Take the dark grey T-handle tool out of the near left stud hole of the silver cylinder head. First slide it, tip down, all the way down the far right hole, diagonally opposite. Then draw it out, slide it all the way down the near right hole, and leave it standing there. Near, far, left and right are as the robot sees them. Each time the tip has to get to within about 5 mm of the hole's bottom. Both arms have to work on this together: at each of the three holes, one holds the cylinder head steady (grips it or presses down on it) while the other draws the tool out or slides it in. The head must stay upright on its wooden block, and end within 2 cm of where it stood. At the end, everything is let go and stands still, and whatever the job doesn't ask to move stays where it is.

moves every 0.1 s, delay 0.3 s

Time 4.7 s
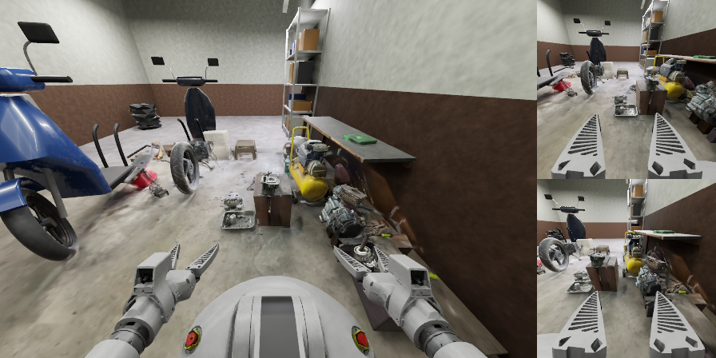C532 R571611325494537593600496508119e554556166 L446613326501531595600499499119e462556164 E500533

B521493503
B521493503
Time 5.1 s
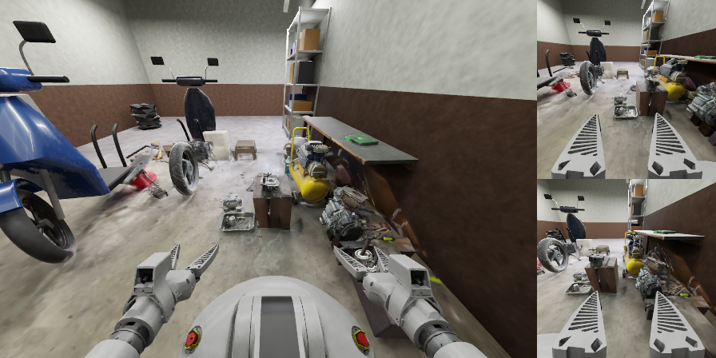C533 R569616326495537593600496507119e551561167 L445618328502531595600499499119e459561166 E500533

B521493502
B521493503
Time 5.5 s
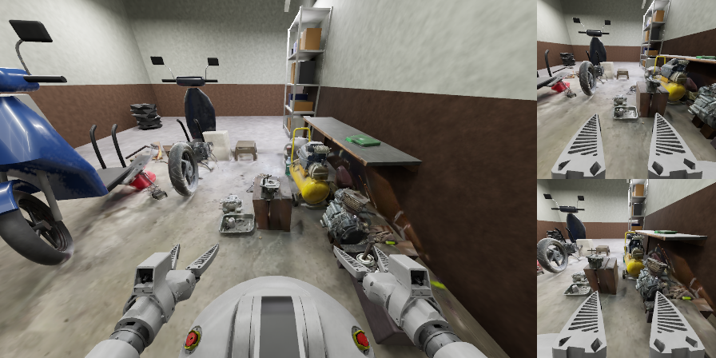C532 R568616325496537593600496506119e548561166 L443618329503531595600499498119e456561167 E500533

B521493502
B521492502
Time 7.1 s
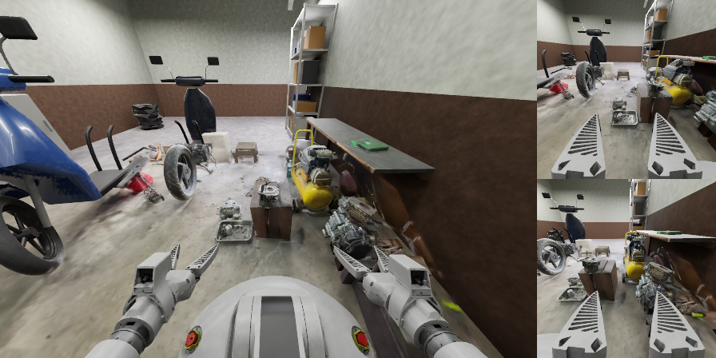C533 R571614328494537593600496507119e553559169 L446616330502531595600499499119e461559168 E500533

B521493503
B521493503
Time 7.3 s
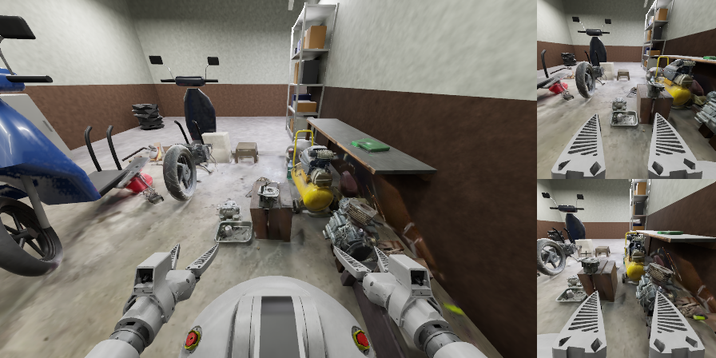C533 R570618326495537593600496507119e551563167 L445620328502531595600499498119e459563167 E500533

B521493503
B521493502
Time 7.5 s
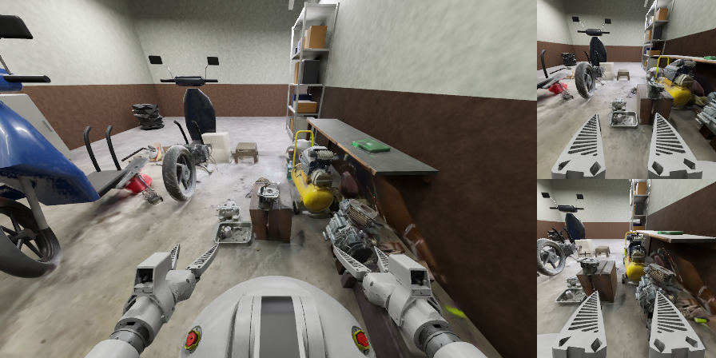C533 R568616325496537593600496506119e547561166 L443618328503531595600499498119e456561167 E500533

B521493502
B521493502
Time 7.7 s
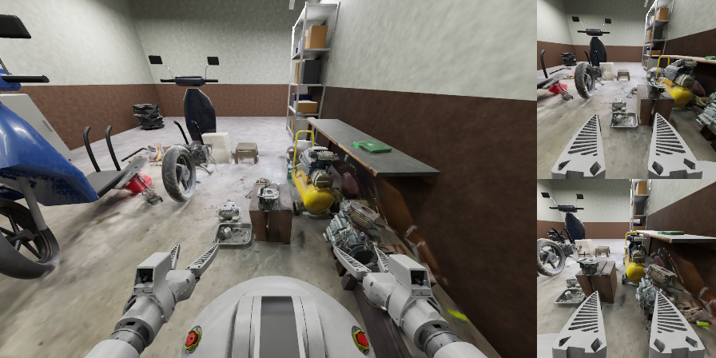C533 R572621327494537593600496507119e553566167 L447623328502531595600499499119e462567167 E500533

B521493503
B521493503
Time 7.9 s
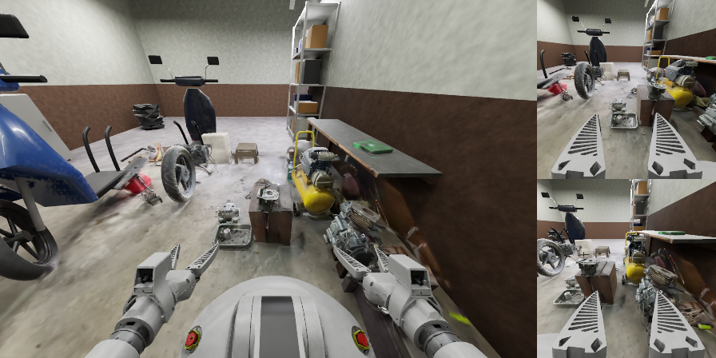C533 R572617325494537593600496508119e554562165 L447620325501531595600499499119e463563164 E500533

B521492503
B521492502
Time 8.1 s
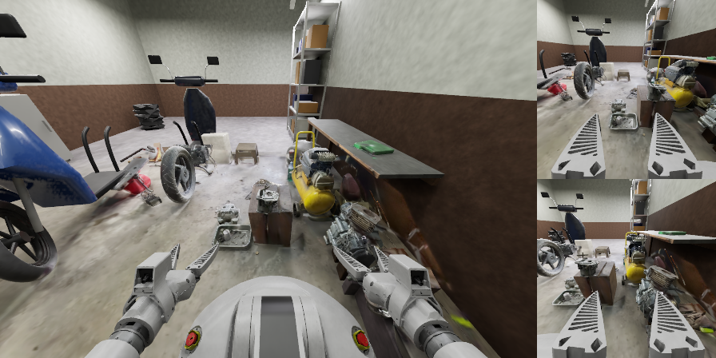C533 R572616329495537593600496507119e553561169 L447618330502531595600499499119e462561169 E500533

B521492502
B521493502
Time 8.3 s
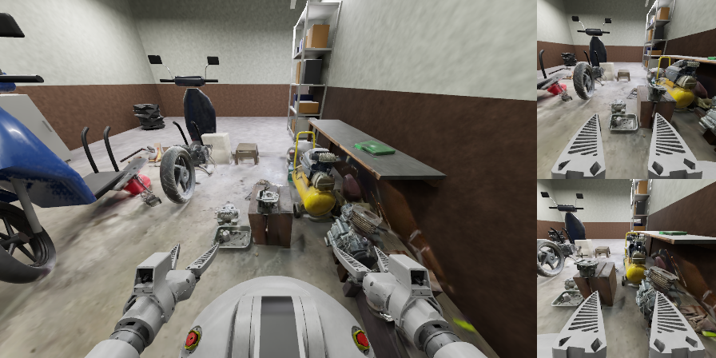C533 R568615326495537593600496507119e549560167 L444617328502531595600499498119e458561166 E500533

B521493503
B521493503
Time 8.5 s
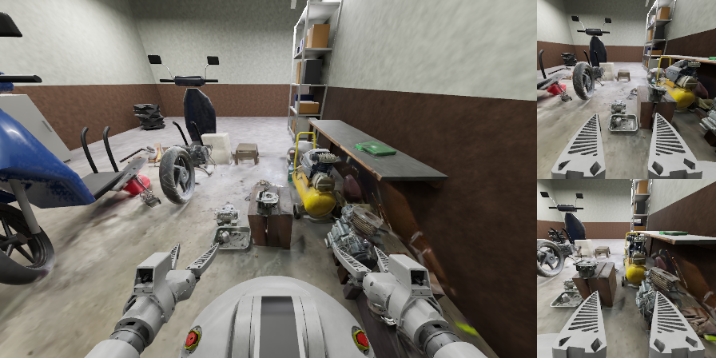C533 R570617327495537593600496507119e551562167 L445619328502531595600499499119e460562167 E500533

B521493503
B521493503
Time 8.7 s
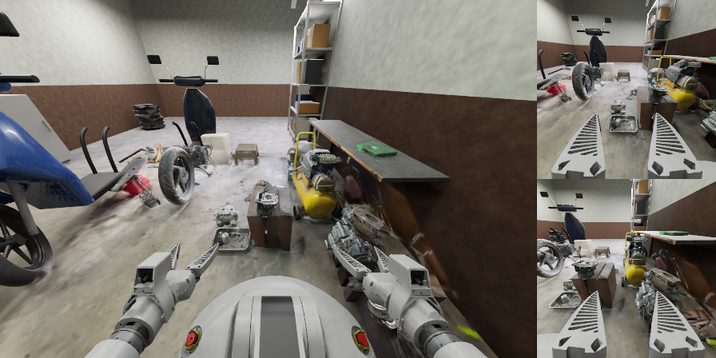C533 R571614327495537593600496507119e552559168 L447616329502531595600499498119e461559167 E500533

B521493502
B521493502
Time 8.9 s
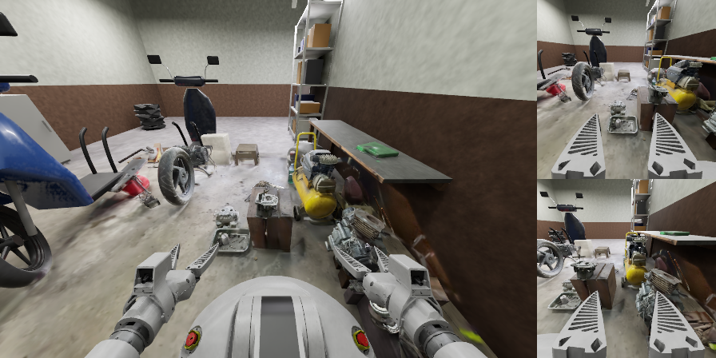C533 R568611330493537593600496509119e551556171 L443613331501531595600499500119e459556169 E500533

B520492502
B520492503
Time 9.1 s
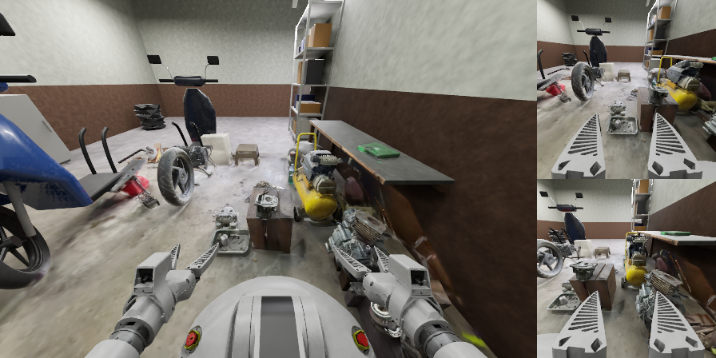C533 R569612327495537593600496507119e551557168 L445614329502531595600499499119e459557167 E500533

B521492503
B521493503
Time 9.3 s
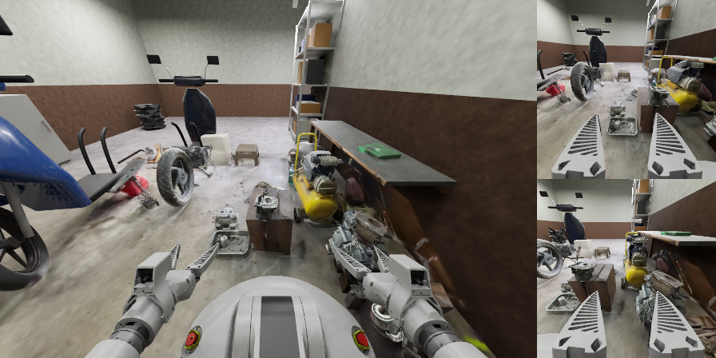C533 R570613326495537593600496507119e550559167 L445616329502531595600499498119e458559167 E500533

B521493502
B521493502
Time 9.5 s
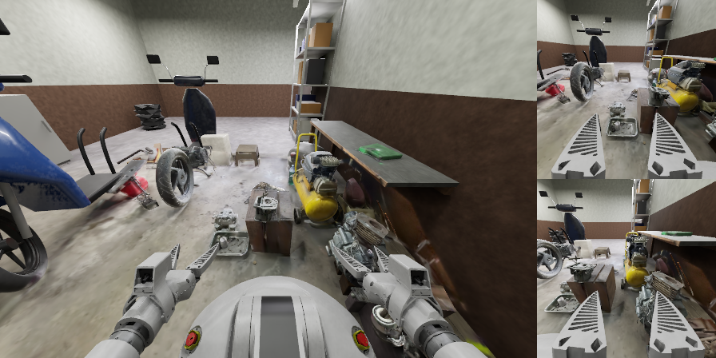C533 R566617324494537593600496508119e548562165 L441619325501531595600499499119e456562164 E500533

B521493502
B521493503
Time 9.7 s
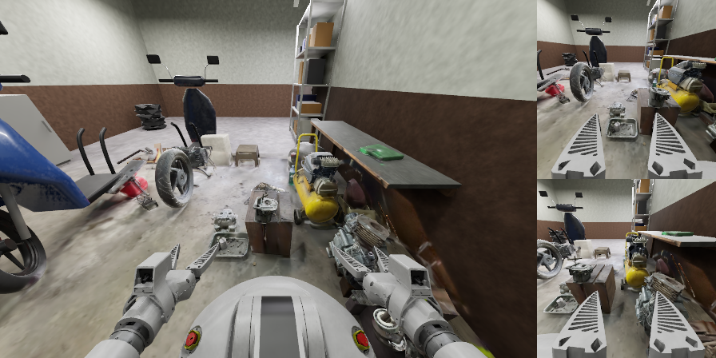C533 R572616327495537593600496507119e553562168 L448619329502531595600499498119e461562167 E500533

B521493503
B521493503
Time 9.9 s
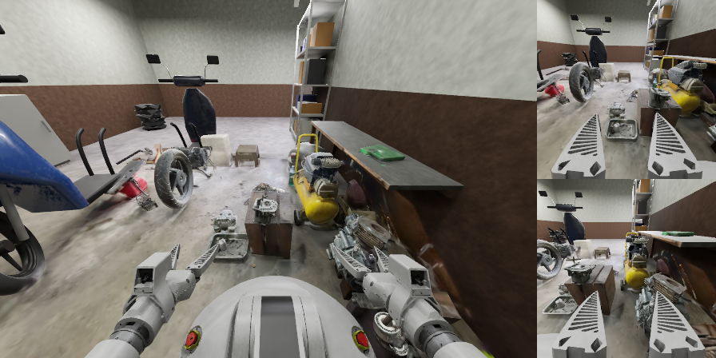C533 R570615328495537593600496507119e551560169 L446618330502531595600499498119e459561169 E500533

B521492502
B521492502
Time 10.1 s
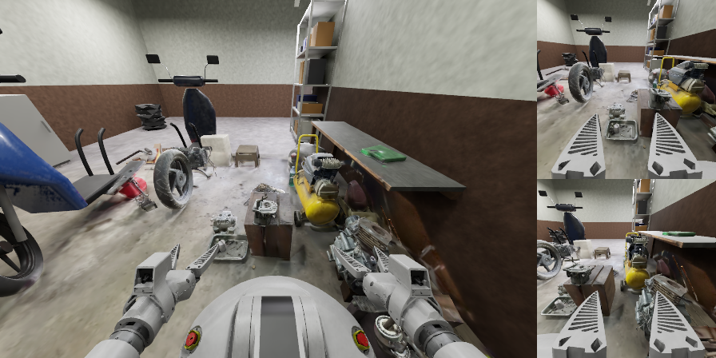C533 R569616328494537593600496507119e551561169 L445619330502531595600499499119e459562168 E500533

B521492502
B521493503
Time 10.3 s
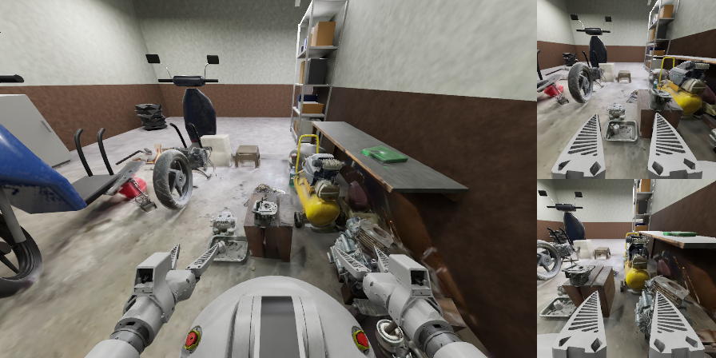C533 R569617327493537593600496509119e553563167 L445620326500531595600499500119e462563165 E500533

B521493503
B521493503
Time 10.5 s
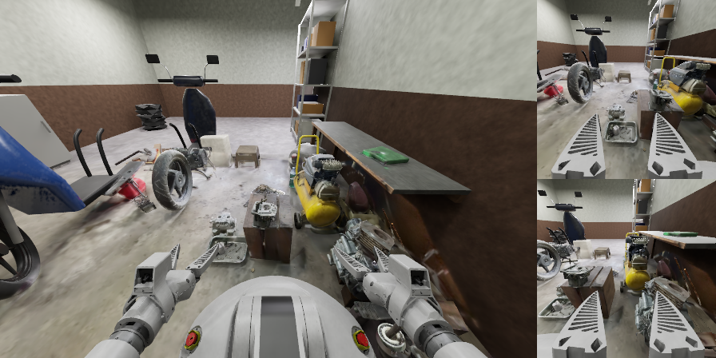C533 R569618331494537593600496507119e550563172 L444620332502531595600499499119e458563171 E500533

B521493502
B521493502
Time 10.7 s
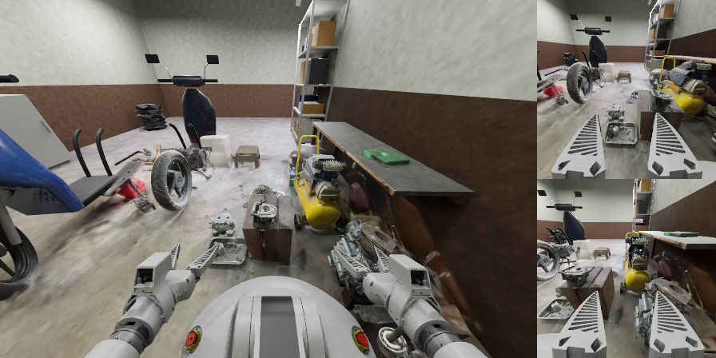C532 R569613327495537593600496507119e550558168 L444615329502531595600499498119e458559168 E500533

B516494502
B511495501
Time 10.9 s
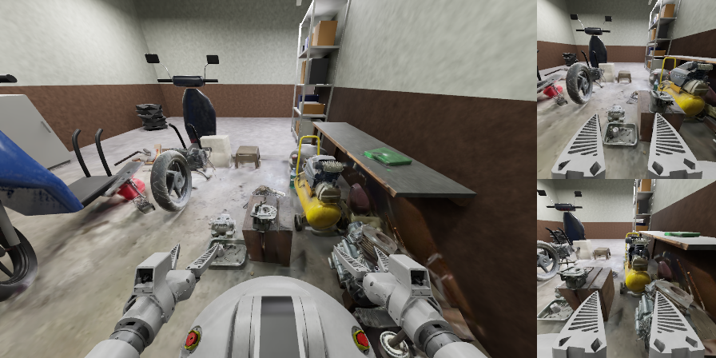C533 R570617327494537593600496508119e552562168 L445620329501531595600499499119e460563167 E500533

B506497501
hold
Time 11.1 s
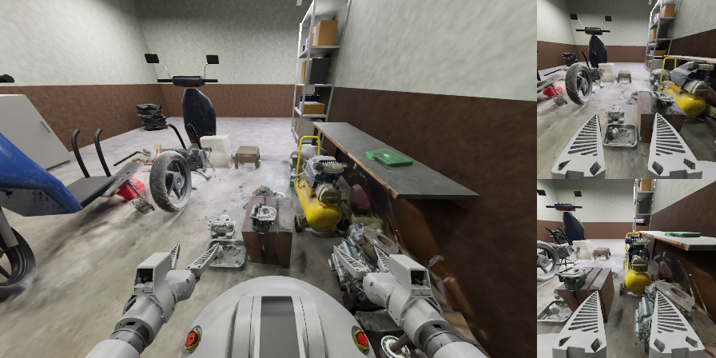C533 R570617327494537593600496508119e552562167 L445620328501531595600499499119e460563166 E500533

hold
hold
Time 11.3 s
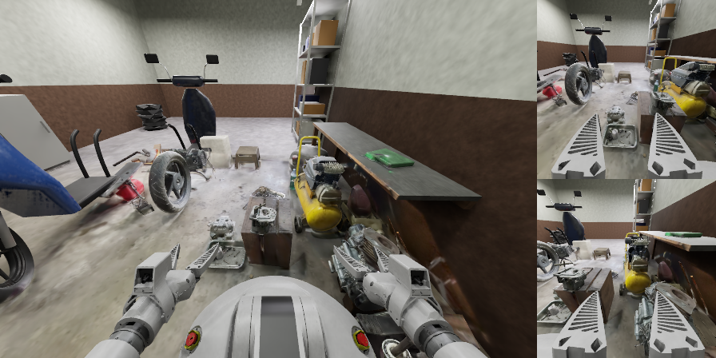C533 R569614327494537593600496507119e550559168 L444616329502531595600499499119e459559167 E500533

hold
R495501505500497500500 L503500504500502500500
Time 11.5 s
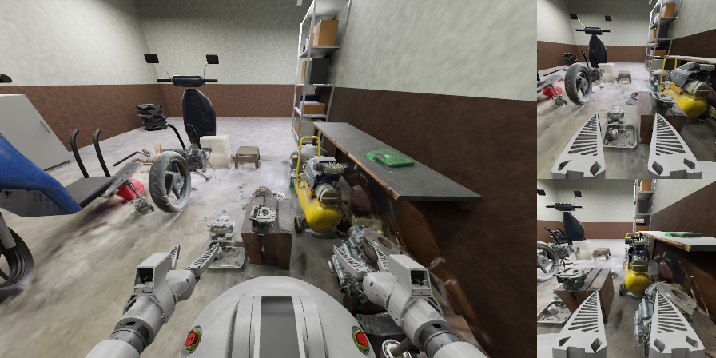C533 R569614327494537593600496507119e551559168 L444616328502531595600499499119e458559167 E500533

R490503510500494501500 L506500508500504500500
R482504519499489502500 L511499514500506500492e467518506
R477505525499485502500 L515498518501508500492e457522510
R474503529500483502500 L520498522501511501488
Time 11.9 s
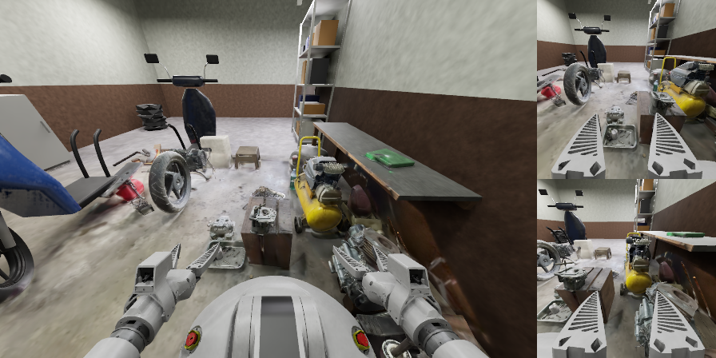C533 R566615329489538592599497513119e553564170 L445616330505531595600499496117e455562168 E500533

R474504530500483502500 L520498524500512501492
R483502521500489501500 L514498517500508500500
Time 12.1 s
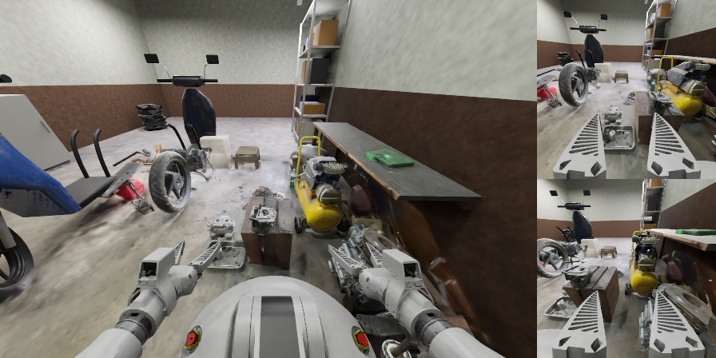C533 R561616333478539589597499524119e559573175 L449616334510531595599499489108e448567170 E500533

R483501521500489500500 L514497518501508500492
R477504524499485501500 L517498522501510500491e472527528
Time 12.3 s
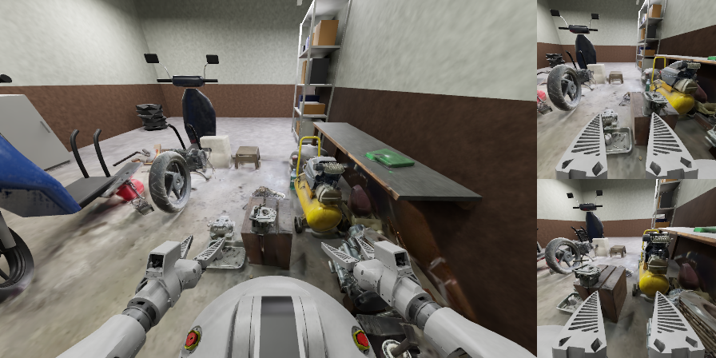C533 R557617337469539587594500533119e564579179 L452616337516532593599499483101e444571173 E500533

R484501520500489501500 L513498518500507500500e477520523
R485501522500489501500 L514498518500508500492
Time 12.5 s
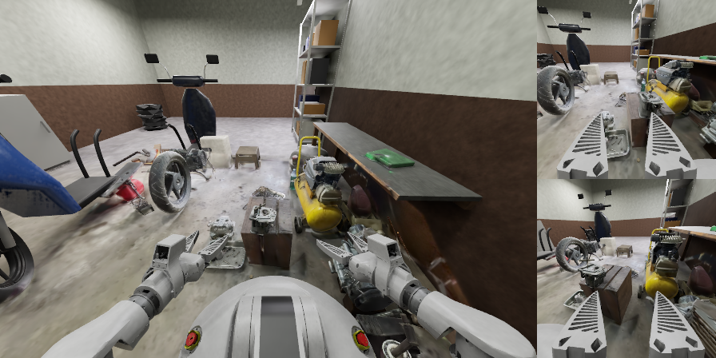C533 R554618340463540584592501540119e570586186 L454616340521531593598500478097e439577178 E500533

R478505524499486502500 L518499522500511500492
R486501521500490501500 L513498518501508500500
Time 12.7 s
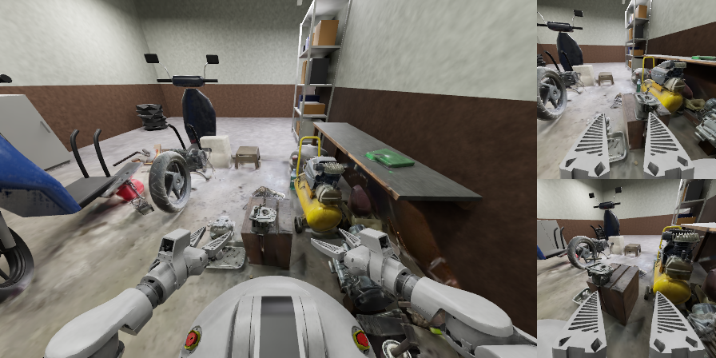C533 R550619344456540580588502548119e575591193 L457616344526531591596500473092e435581182 E500533

R484500521500489501500 L513497518501508500491
R477504523499485502500 L517499521500510500491
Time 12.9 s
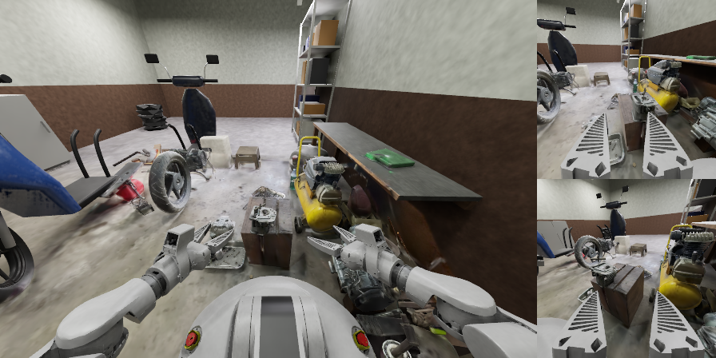C533 R546621348448540575583504556119e580594200 L461616347533532589594499466083e431585188 E500533

R485502520500489501500 L511498517500507501500
R486500521501489500500 L511498517501508501492
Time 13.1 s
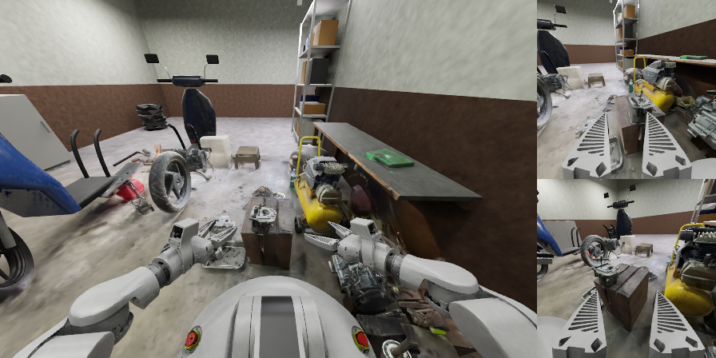C533 R542622352440540569577505564119e586598211 L464616351539531587591499459076e426590196 E500533

R477502524500485501500 L516500520501511500492
R486499521500490501500 L510499516500507500500
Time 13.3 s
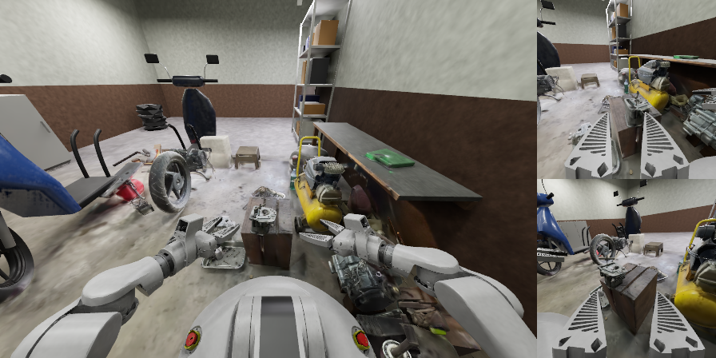C533 R539623356434540564571506570119e589599218 L466615354543531584589500454072e422592201 E500533

R487498523501490501500 L511500516500507501495
R477503523500484502500 L518503519500509500495
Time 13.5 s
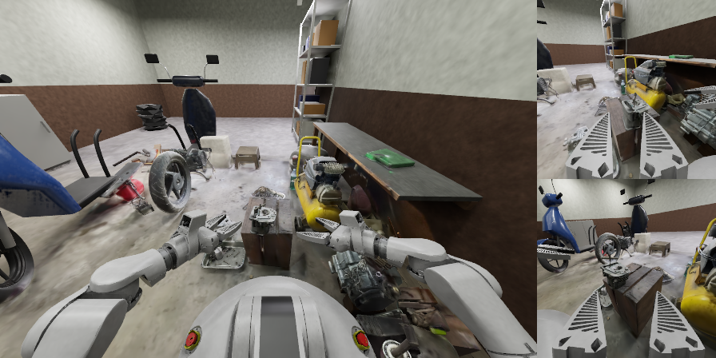C533 R535625358429540558565508575119e592600224 L469616357549531582586500449065e420593206 E500533

R489499521501490501500 L512501515501506500500
R491497524502493501500 L511501514501505500500
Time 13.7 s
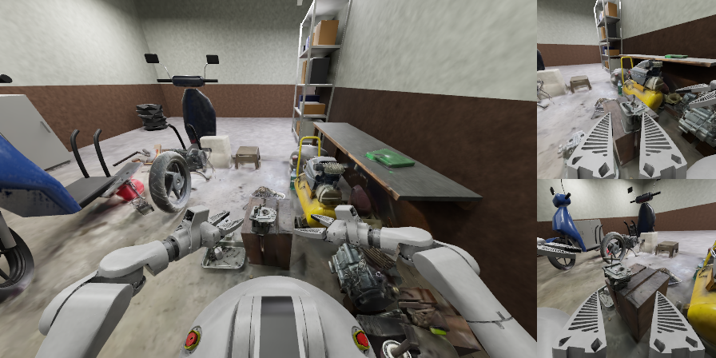C533 R532625361425540552560509580119e594600234 L471616360552531580584500446063e417595212 E500533

R478504521500489501500 L516504516500507500500
R482503524500490501500 L514503516501506500500
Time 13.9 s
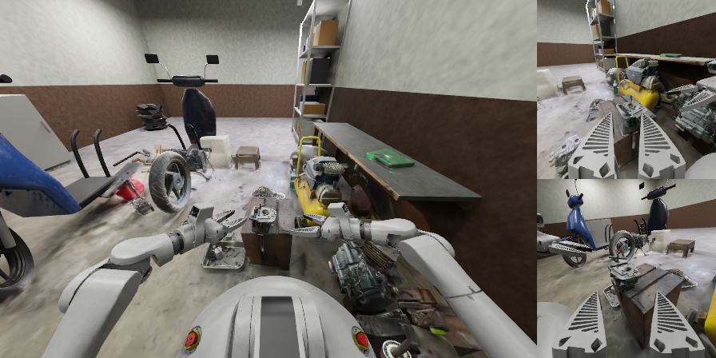C533 R529626366420539546553509584119e596600242 L473617363555532577581500442060e415595217 E500533

R488500524502492500500 L510501513501504500500
R487502519501493500500 L509502509501504500500
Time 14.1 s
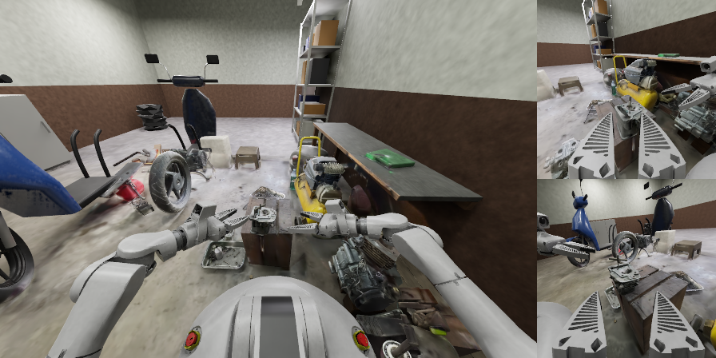C533 R523628369415538537544512589119e595599252 L477619366559532574578500438060e413596223 E500533

R488501517501494501500 L508502508501503500500
R490500515501495501500 L506502507501503500500
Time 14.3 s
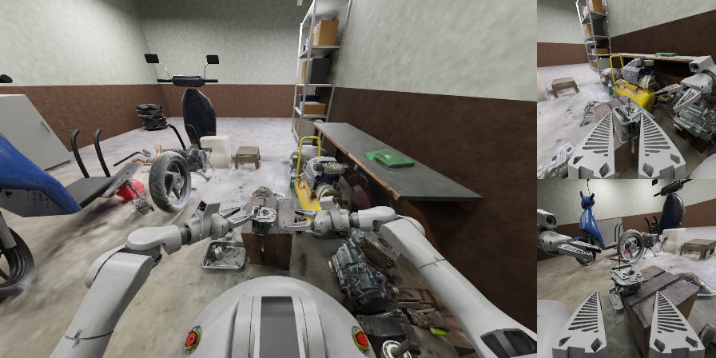C533 R521629371414538533540512591119e595599257 L478619368561532573577500436060e412596226 E500533

R492500511501496500500e501493520 L505501505
R495499508e505493513 L503500503
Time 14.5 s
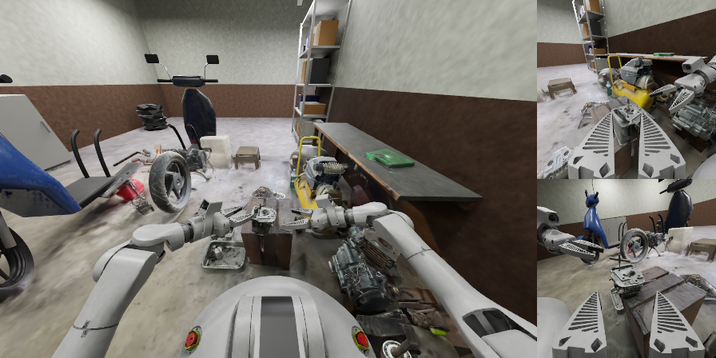C533 R518631374412538528535512593119e593598264 L480620370562531571575500434060e411596229 E500533

R498498508501498500500 L503500503
R497500506 L503501503500501500500
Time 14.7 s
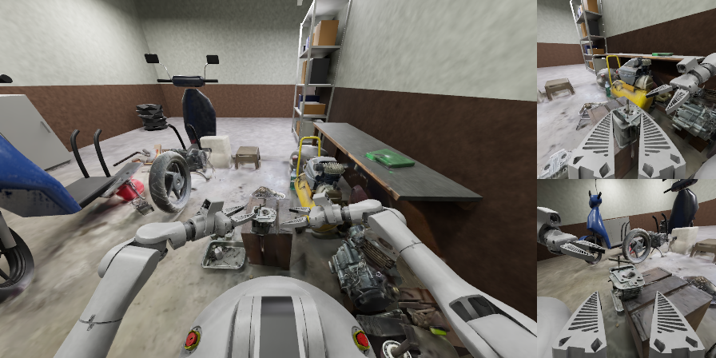C533 R516631376411538526533512594119e593597267 L481620371563531571574501433060e411596230 E500533

R496499505501498501500 L503501503
R495500504501497501500 L503501502500502500500
